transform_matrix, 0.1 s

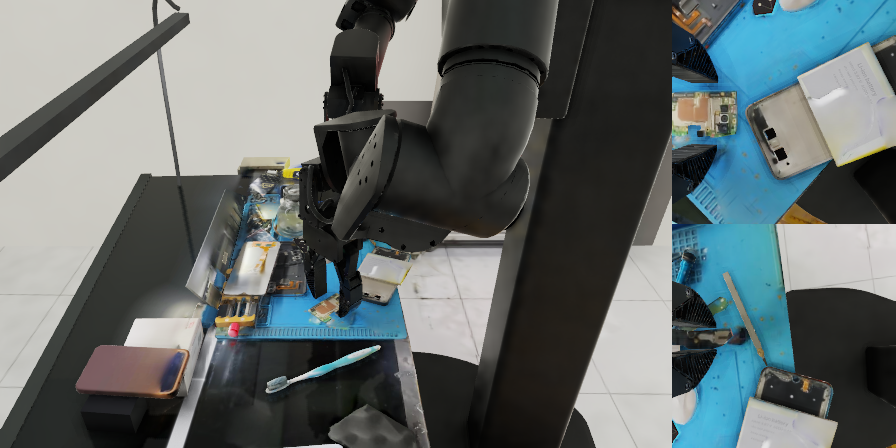R 163 -83 45, 0 -6 -100, 4 100 -6, 19. L 180 122 20, 0 0 -100, -73 68 0, 56. Camera 117 812 611, 7 -84 -54, -100 -9 0
right matrix: -0.999 0.043 0.002 0.163 0.042 0.997 -0.060 -0.083 -0.004 -0.060 -0.998 0.045; gripper: 0.019
left matrix: -0.680 -0.733 0.003 0.180 -0.733 0.680 0.000 0.122 -0.002 -0.002 -1.000 0.020; gripper: 0.056

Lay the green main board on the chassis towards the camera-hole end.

right matrix: -0.999 0.042 0.002 0.163 0.042 0.997 -0.059 -0.083 -0.005 -0.059 -0.998 0.045; gripper: 0.015
left matrix: -0.679 -0.734 0.002 0.178 -0.734 0.679 0.001 0.121 -0.002 -0.001 -1.000 0.016; gripper: 0.057
